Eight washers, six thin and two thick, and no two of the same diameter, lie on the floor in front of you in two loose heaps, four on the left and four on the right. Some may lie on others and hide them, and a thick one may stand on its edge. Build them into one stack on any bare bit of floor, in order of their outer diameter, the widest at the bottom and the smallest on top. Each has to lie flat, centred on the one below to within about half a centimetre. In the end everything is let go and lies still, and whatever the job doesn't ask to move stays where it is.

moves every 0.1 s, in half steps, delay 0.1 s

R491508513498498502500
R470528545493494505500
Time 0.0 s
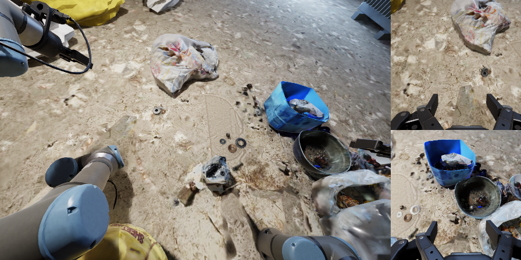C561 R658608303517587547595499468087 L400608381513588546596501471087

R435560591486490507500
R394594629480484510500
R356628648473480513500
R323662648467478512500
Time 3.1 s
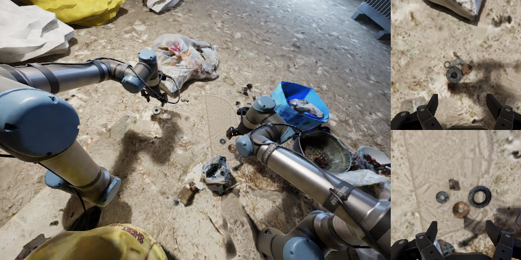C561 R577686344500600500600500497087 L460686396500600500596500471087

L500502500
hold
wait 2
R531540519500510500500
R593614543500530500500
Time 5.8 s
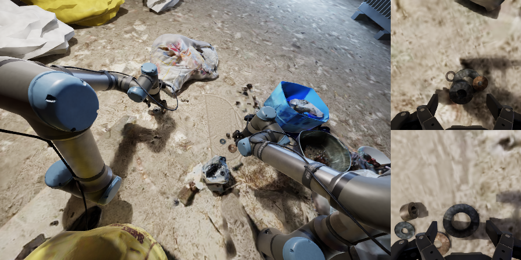C561 R593710350500600500598500479087 L456705401500600500596500471087

hold
R500504500
R500504502
R500506502
R500506502
R498504502
R500504502
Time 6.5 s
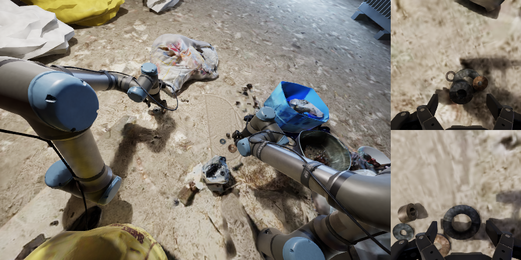C561 R593711350500600500598500479087 L456705401500600500596500471087

R500504502
R500506500
R500506500
R500506500
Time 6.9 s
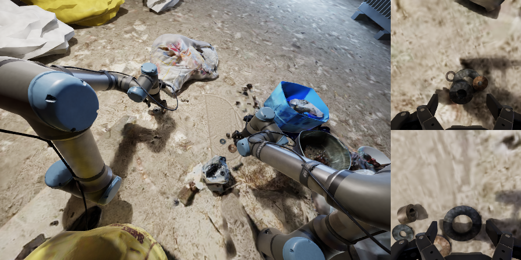C561 R593712351500600500598500479087 L456705401500600500596500471087

R500506500
R500506500
R500504500
R500504500
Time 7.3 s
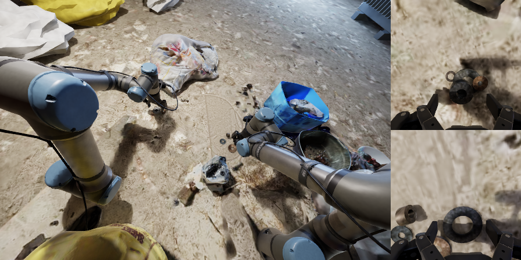C561 R593713351500600500598500479087 L456705401500600500596500471087

hold
R502504500
R502504498
R500504498
R500504500
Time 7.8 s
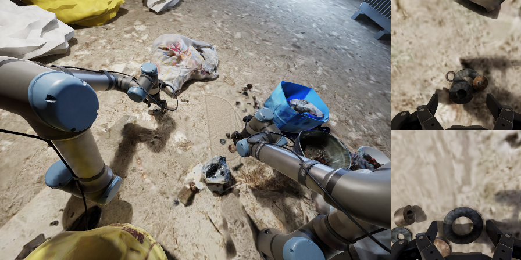C561 R593713351500600500598500479087 L456705401500600500596500471087

hold
R500504500
hold
R500502500
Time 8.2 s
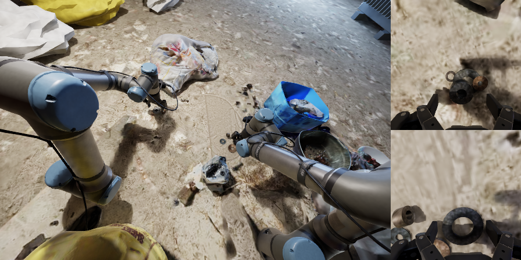C561 R593714351500600500598500479087 L456705401500600500596500471087

R502502500
R502504500
hold
R500504500
R500500500
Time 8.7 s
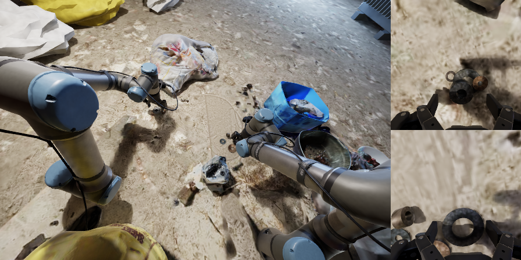C561 R593714351500600500598500479088 L456705401500600500596500471087

hold
R500498498
R500496500
R500494500
R500492502
R500494502
R500494502
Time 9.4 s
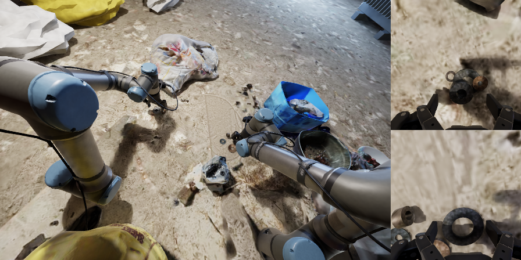C561 R593714351500600500598500479087 L456705401500600500596500471087

R502492500
R502492500
R500494500
R500496500
hold
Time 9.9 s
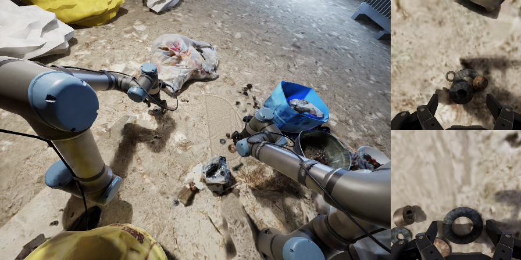C561 R593713351500600500598500479087 L456705401500600500596500471087

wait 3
R500498500500500500474
R500498500500500500474
R500500500500500500475
R500500500500500500490
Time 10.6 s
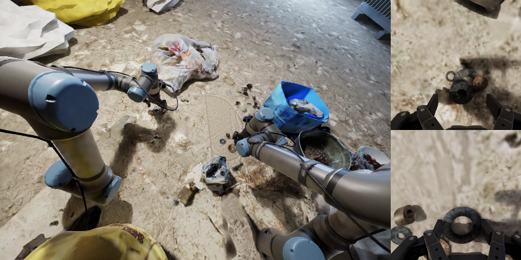C561 R593713350500600500598500479072 L456705401500600500596500471087

R500500500500500500490
R500500500500500500490
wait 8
L500504500500500500480
L500508502500500500480
L500514502500500500481
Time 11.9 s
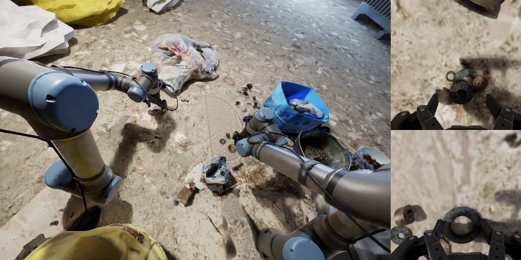C561 R593713350500600500598500479072 L456705401500600501596500471073

L500520498498500500495
L501522496
L501522496
L498516498
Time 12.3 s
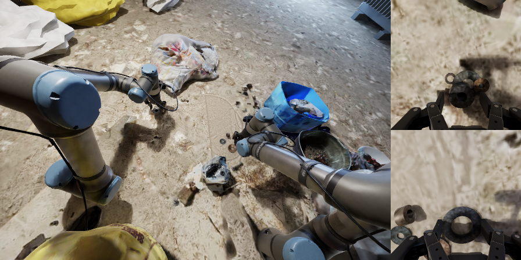C561 R593713350500600500598500479072 L456708401500600500596500471068

L498512498
L498508498500500500472
L500506498500500500472
L500504498500500500473
